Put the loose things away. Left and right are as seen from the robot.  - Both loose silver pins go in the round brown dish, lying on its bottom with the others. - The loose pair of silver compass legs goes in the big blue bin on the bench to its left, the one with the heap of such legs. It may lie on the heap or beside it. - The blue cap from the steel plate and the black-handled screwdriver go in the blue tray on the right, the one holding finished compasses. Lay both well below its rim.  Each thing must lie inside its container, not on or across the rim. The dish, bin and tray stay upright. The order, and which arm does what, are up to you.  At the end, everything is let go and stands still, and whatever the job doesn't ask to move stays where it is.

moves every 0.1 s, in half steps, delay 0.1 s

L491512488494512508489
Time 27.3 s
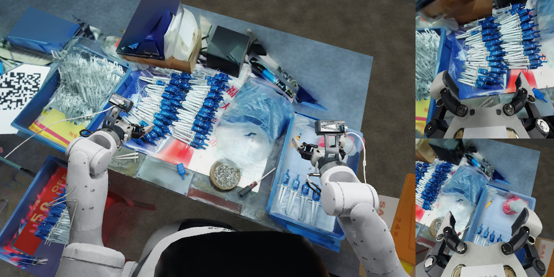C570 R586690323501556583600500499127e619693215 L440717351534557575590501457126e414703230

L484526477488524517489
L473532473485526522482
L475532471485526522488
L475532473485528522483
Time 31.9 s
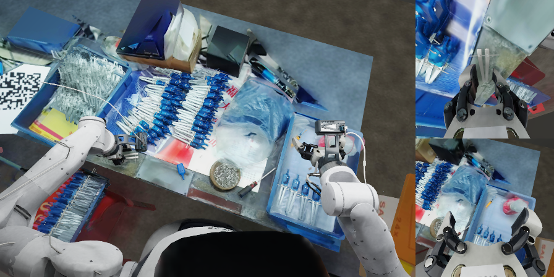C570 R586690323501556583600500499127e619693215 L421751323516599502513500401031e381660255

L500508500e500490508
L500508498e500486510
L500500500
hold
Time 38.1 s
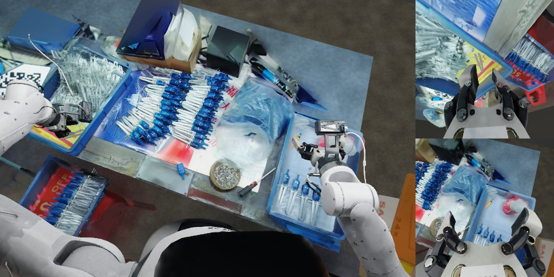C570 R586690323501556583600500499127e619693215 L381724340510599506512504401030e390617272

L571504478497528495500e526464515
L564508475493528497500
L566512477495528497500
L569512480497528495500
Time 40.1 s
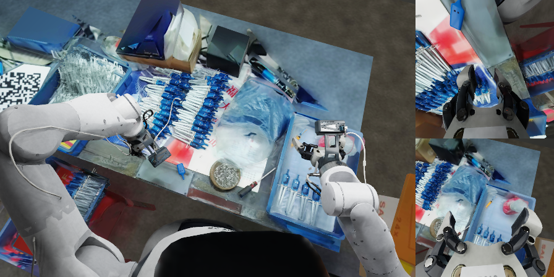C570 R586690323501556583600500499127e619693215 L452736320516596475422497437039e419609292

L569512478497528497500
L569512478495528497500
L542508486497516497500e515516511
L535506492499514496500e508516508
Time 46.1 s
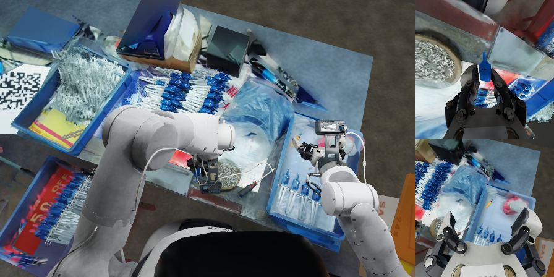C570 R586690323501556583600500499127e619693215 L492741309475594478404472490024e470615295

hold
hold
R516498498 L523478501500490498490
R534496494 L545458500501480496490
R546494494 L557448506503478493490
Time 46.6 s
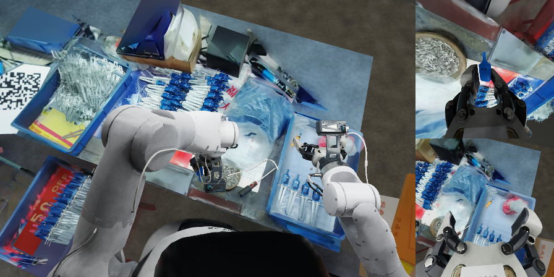C570 R589690323500556583600500500127e620692213 L496737308478594475405473482024e471612293

R532496497e519474477 L538464506503488495490e518474481
R534496496e521470477 L541466507503486495490e522476479
R544496494 L546460506503478495490
R548494493 L554456510505476493490
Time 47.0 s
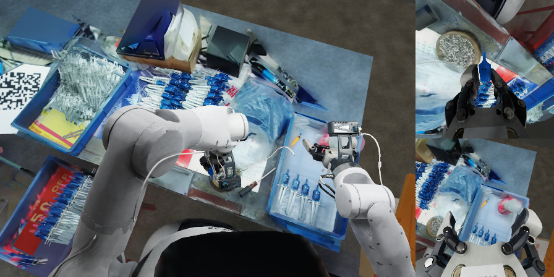C570 R596689322500556583600500500127e623689208 L505729308485595473408477469024e474608290

R556492493 L559464509502474491490
R564492492 L565472508502472491490
R570492490 L569484507504468491490e529496481
R570492490 L569492505504468491490e531502483
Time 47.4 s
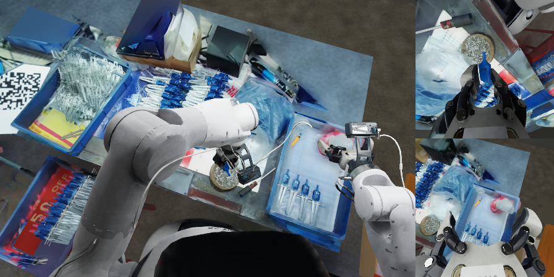C570 R607687320500556583600500500127e623688202 L519723308498596472416483449024e477606287

R564492492e501494479 L564498510505466493490
R555494491e502492483 L568500509504464491490
R546494494 L566500510504466491490
R536496496 L566500510505466493490e502516508
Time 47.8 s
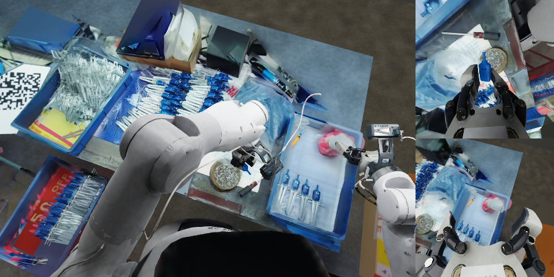C570 R618686318500556583600500500127e623687199 L534723308512596474432489428024e482608285

R528496496 L566500510505466493490e493520516
R526498496 L576498499499466488490
R526498496 L572500502502466489490
R526498496 L570502502504466491490e499522513
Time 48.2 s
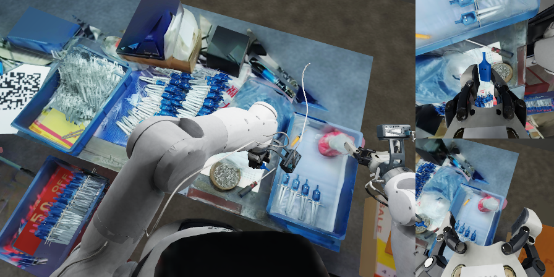C570 R623685318500556583600500500127e623687198 L548723309525595481453495412024e484611286

R524498497 L567502505504466491490e487530524
R524498497 L577498495497464486490
R523498495e506490490 L573498498499464488490
R525498494e506488490 L572500500502466489490e503536512
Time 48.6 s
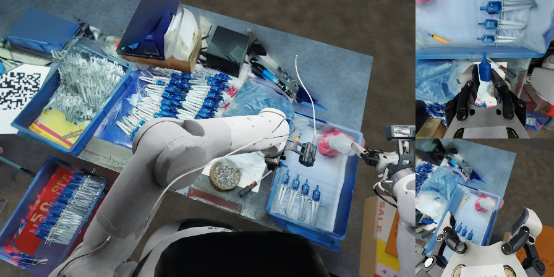C570 R628684317500556583600501500127e623687197 L562723310535593491478499402024e485616287

R528496496 L570502500502466489490e500546516
R526496496 L575502495499464486490
R524496497 L565514495499464488490
R524498497 L554528496500466490490e513558503
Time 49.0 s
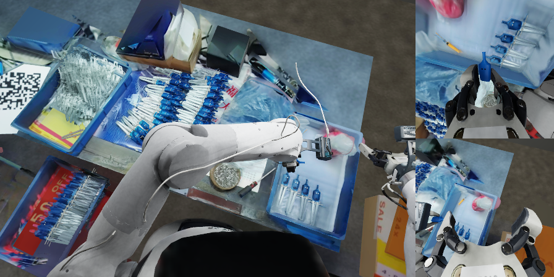C570 R633684316500556583600500499127e623686196 L576724311543590503504501400024e487624288

R526498496 L543546498500466490490e506572509
R526496496 L539556493497462488490
R524496497 L531558493500466490490
R520496497 L527550492500474492490
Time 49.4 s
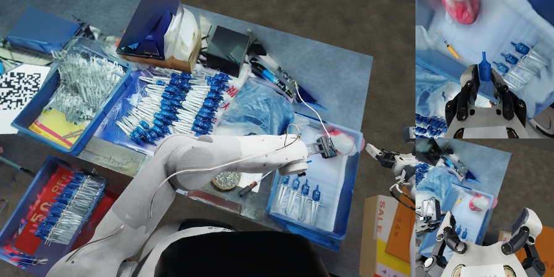C570 R637683316500556583600500499127e624685196 L584734311547587516530501405024e489636288

R516496498 L518542498499480494490e503564495
R508496498e507488494 L510524500500488498490e494550501
R504498499e506488492 L509520496497488497490
L513520501499488494490
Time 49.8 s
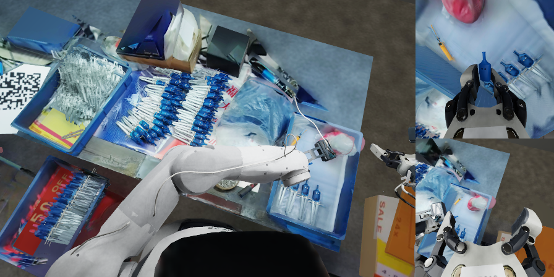C570 R639683315500556583600500499127e624684196 L587740311547585522541501409024e491646287

L510520498499488496490
L508516500500490498490
L507514496500492498490
L507514496497492497490
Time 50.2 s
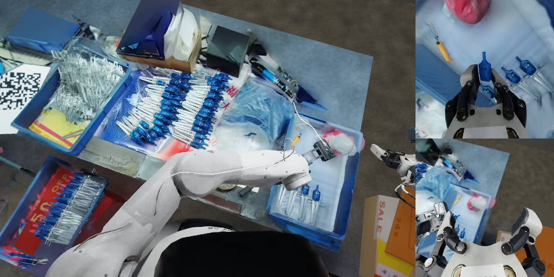C570 R639683315500556583600500499127e624684195 L589744311548584526547500412024e491652285

L505512497498494498490
L506512499500492498490
L505510497498494498490
L503508495498496498514
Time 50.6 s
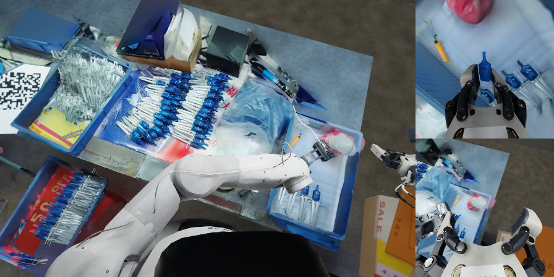C570 R639683315500556583600500499127e624684195 L590746311547584527550500413024e491657284

L502502498498498498512
L500502500500500500510
hold
hold
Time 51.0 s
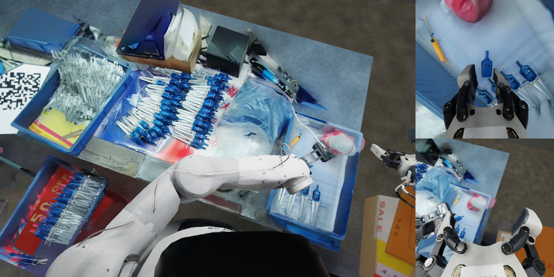C570 R639683315500556583600500499127e624684195 L590746311548584527551499414035e490658284

hold
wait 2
L488474492
L476446485
L481416490492502502500
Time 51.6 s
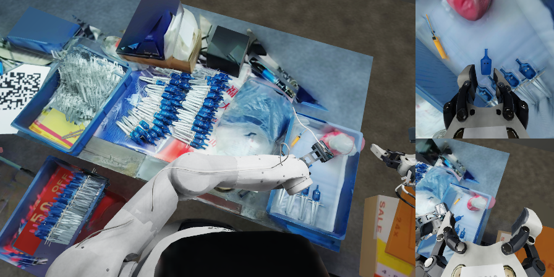C570 R639683315500556583600500499127e624684195 L587742309547584528552499414035e488655287

L492402492486502503500
L481418498486500503500e467470528
L464446494486500503500e457486528
L448476487482498504500
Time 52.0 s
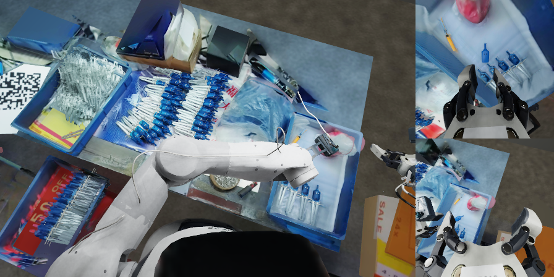C570 R639683315500556583600500499127e624684195 L582727307544588518551492415035e481648293

L441490485483500506500
L435496486483500506494
L434496488485500506494
L433496487485500506494
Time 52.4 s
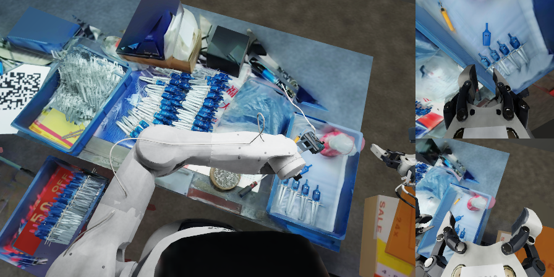C570 R639683315501556583600500499127e624684195 L569726304539592507552484416030e470647298

L433498487485500506500e440510518
L437502486485500506500e443516513
L441510483482500504500
L447522485482500504500
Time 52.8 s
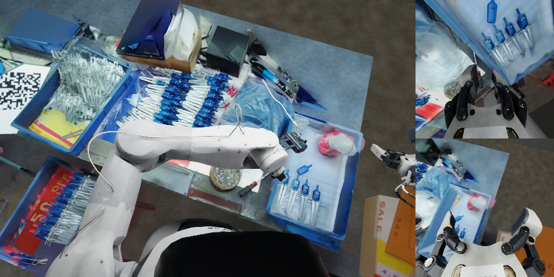C570 R639683315500556583600500499127e624684195 L556727301536593496553477418028e460649301

L453534490483498506500
L460544489483500506500
L468544493487500505500
L473538498491498504500
